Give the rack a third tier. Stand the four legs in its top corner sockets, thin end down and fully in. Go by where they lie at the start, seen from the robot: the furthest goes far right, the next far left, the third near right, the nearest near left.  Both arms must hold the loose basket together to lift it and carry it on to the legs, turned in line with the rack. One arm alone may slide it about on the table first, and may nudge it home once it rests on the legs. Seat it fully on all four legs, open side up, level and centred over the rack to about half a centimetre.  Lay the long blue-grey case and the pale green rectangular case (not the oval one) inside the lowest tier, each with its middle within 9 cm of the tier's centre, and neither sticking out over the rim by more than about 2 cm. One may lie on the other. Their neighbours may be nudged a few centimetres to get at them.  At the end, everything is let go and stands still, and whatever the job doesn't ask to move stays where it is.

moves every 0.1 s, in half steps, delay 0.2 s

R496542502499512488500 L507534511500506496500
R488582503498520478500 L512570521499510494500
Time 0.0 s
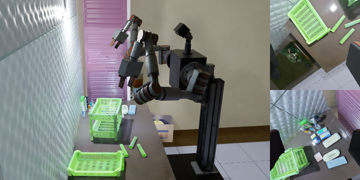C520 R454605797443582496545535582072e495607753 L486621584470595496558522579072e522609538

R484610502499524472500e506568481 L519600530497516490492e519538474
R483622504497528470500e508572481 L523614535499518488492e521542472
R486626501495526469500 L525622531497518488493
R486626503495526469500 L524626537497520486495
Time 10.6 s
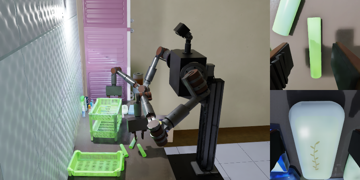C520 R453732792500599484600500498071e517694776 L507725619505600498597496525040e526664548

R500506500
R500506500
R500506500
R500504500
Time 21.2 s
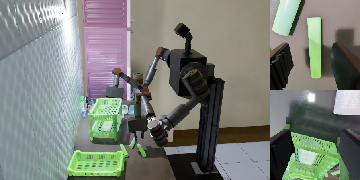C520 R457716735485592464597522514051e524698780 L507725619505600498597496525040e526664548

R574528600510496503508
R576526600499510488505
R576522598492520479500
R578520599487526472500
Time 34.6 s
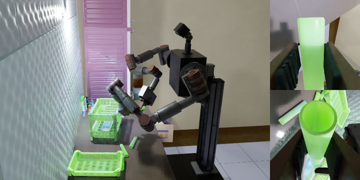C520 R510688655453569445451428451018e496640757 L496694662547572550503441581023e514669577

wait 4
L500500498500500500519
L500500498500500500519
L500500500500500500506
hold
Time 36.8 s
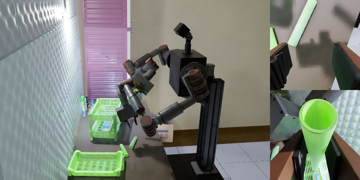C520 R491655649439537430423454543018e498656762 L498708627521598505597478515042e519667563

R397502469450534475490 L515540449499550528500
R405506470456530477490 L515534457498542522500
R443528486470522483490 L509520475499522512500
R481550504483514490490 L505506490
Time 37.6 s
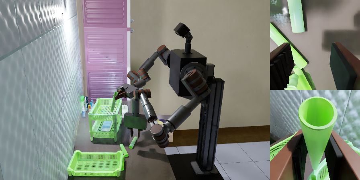C520 R466660642424521439438500578018e510672759 L501718615499600500596501473038e530671548

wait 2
R508524503502498502490
R517546506504498504490
R515542508
R509524507
R506514505
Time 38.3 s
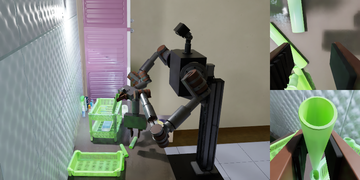C520 R469665642424520438436498577018e511674760 L501718615499600500596501473038e530671548

R504512502e491494505
R500506502e490490503
hold
hold
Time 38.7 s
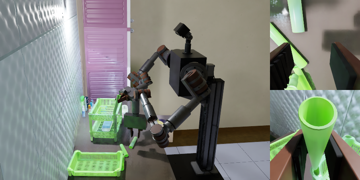C520 R470666643424519438436497577018e511675762 L501718615499600500596501473038e530671548

hold
R502504502500502498490
R503506506500504498490
R503508506
R504508504
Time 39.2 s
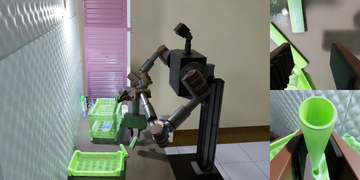C520 R470666643424519438437498578018e510674762 L501718615499600500596501473038e530671548

R506504505
R508504505e490492503
R506504503500500498490e488488501
R504500502502500496490
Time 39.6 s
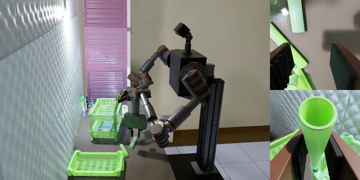C520 R471667644423519439437498578018e511675762 L501718615499600500596501473038e530671548

R493500493509500487490
R482498484518500478490
R476496479521500474490
R472500479519500476490
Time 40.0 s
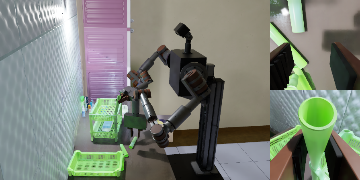C520 R471668644425529440437498578018e509671760 L501718615499600500596501473038e530671548

R483498486509500487490
R494496495e490480495
Re492488501
hold
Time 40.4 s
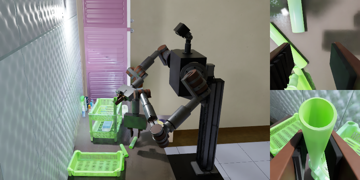C520 R467670641430545444437499578018e508663754 L501718615499600500596501473038e530671548

hold
hold
R498502498504500496490
R495506493509500493490
R494504495504500496490
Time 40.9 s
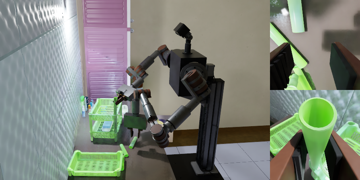C520 R467670641431547445437498578018e507661754 L501718615499600500596501473038e530671548

R498506500
R500504500500500500528e490486503
R500500500500500500528e490484501
R498498500502500500516
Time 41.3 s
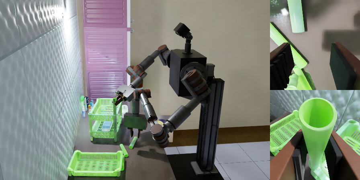C520 R466671640432549446437498578023e507660753 L501718615499600500596501473038e530671548

hold
hold
hold
R529480529
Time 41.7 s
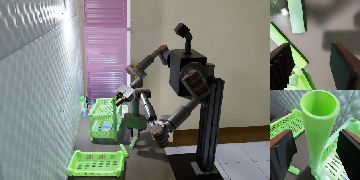C520 R466671640432550446437497578045e506659754 L501718615499600500596501473038e530671548

R558460558500502498500
R547476591499506488500 L496510538e486520539
R528498620502510478500 L492522576e472528572
R511512628503512474500 L494528600
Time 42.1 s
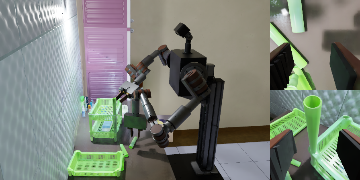C520 R473667649432551447438499578045e504660757 L501718616499600500596501473038e529671550

R508514619501512476500 L491528604
R503514603502512480500 L492524592
R503512587502510482500 L496520578
R501506546501506490500 L498512542
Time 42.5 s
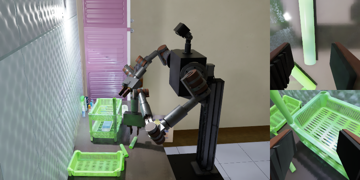C520 R477669677439565455447508584045e498665769 L500724638500600500596500473037e523676567

R499502512 L499504512
L500500500
hold
hold
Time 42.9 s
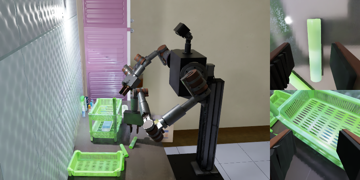C520 R476670684440568457450510586045e496666773 L499726644500600500596500473037e522678573

L500526496
L503550494
L505550492
L504540496
L502530498
L502524500
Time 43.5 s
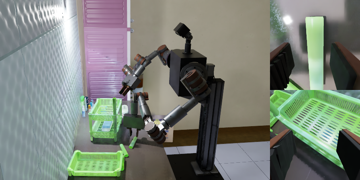C520 R476670684440568457450510586045e496666773 L499733643499600500596501473037e524680572

L500522500
L500522498
L502512498500500498481
L502502500500500498481
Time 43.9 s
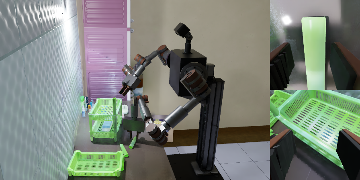C520 R476670684440568457450510586045e496666773 L499739643499600500596501473037e526681572

L500500502500500500494
L500500500500500500495
L500500500500500500495
hold
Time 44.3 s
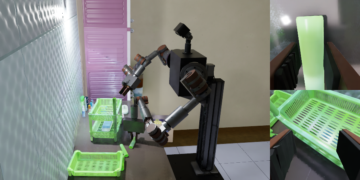C520 R476670684440568457450510586045e497667772 L499740642500600500596500473024e526681572

L500500500500500500506
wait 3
R529508477491510489500 L500456500500492496500
R557516456480520480500 L500410500499484492500
R581522436473524473500 L498404504502456480500
R592524429471528469500 L500420504503432468500
R600526424469530467500 L500436502504426464500
R601526422469530467500 L500446502504426464500
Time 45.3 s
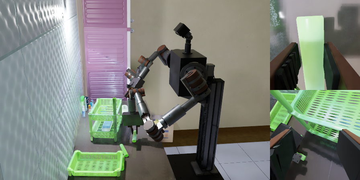C520 R488673674444570455467531589045e507671763 L500725642512599501599488498023e522678574

R594526427471528469500e564508450 L500452500504426466500
R587524435473526471500e491456471 L502456498502426466500
R570518447478522478500 L502462496502426464500
R551510457483518486500 L500468496504426464500e518506462
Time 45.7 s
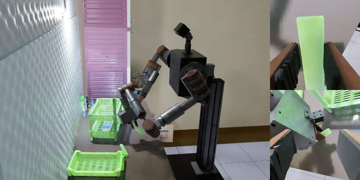C520 R512680656452572450504558581045e519671750 L501712642535592519573461555023e521677574

R525504476491510493500 L501474492504424464500e527512453
R496494496 L503480490502424464500
L505484490502426464500
Re490484499 L503488488504426464500
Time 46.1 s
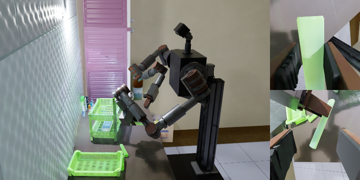C520 R518681651453572449514564576045e511656747 L501706641541582540527447581023e525679568

Re490480501 L503492486504426464500
R498498500 L504494484502426464500
L504498484502428466500
L504500484502430466500
